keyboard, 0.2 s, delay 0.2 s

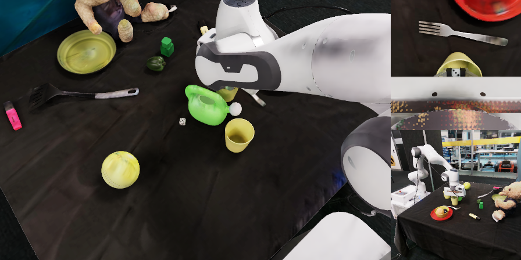R 96 694 515, 1 100 -1, 76 -1 -65, 15. Camera 761, 1 89 46, 100 -1 0

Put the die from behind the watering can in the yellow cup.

> x5
